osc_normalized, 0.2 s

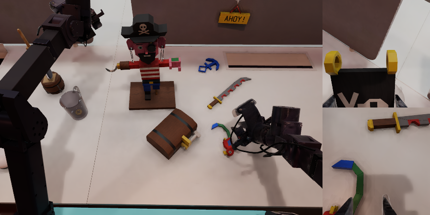R 314 -260 56, 60 35 -72, 56 -83 6, 28. L 603 277 233, 78 33 -53, 51 -82 24, 56. Camera -21 -14 690, 54 2 -84, 2 -100 -1

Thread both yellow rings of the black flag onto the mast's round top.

[-0.042, 0.014, -0.015, 0.020, 0.032, -0.005, 0.39, -0.012, 0.008, 0.100, -0.110, -0.166, 0.123, 0.67]
